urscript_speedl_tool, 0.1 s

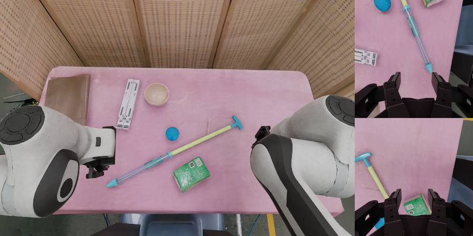R 272 619 122, -6 100 -4, 5 -3 -100, 45. L -216 603 109, 5 100 3, 8 2 -100, 52. Camera 879, 1 93 37, 100 -2 0

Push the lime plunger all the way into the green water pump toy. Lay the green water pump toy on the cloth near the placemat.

speedl(in_tool([0.064, -0.198, 0.140, -0.01, -0.18, -0.37]), a=5) # right
rq_move(124) # right
speedl(in_tool([0.105, 0.007, 0.181, 0.01, 0.21, -0.40]), a=5) # left
rq_move(99) # left
